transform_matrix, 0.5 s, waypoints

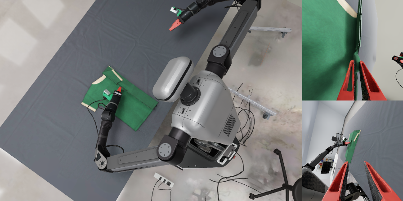R 320 -391 219, 40 84 -38, 24 -49 -84, 36. L 433 60 54, 25 -82 -51, -8 -54 84, 10. Camera 104 248 1363, 9 -17 -98, -87 -49 0
right matrix: 0.886 0.238 0.399 0.320 -0.245 -0.491 0.836 -0.391 0.395 -0.838 -0.376 0.219; gripper: 0.036
left matrix: 0.966 -0.079 0.248 0.433 0.167 -0.542 -0.824 0.060 0.199 0.837 -0.510 0.054; gripper: 0.010

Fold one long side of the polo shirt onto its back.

right matrix: 0.885 0.237 0.400 0.320 -0.245 -0.492 0.835 -0.391 0.395 -0.838 -0.377 0.219
left matrix: 0.967 -0.049 0.251 0.435 0.188 -0.529 -0.828 0.069 0.173 0.847 -0.502 0.043; gripper: 0.027
